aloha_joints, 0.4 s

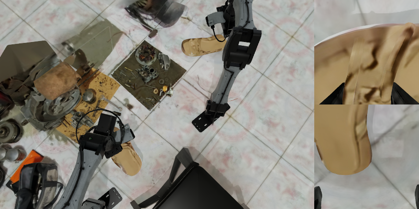R joints -48 118 107 -73 -1 -110, 282 -639 113, 8 -6 -100, 88 -46 9, 98. L joints -52 86 68 -65 2 48, 167 106 111, 4 -10 -99, -98 17 -6, 45. Camera -15 20 1036, 21 -17 -96, -63 -77 0
[-0.912, 1.508, 1.178, -1.138, 0.028, 0.834, 0.46, -0.835, 2.062, 1.869, -1.282, -0.020, -1.924, 1.00]

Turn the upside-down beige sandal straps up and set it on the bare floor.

[-0.951, 1.594, 1.156, -1.146, -0.003, 0.861, 0.21, -0.837, 2.073, 1.857, -1.357, 0.004, -1.923, 1.00]
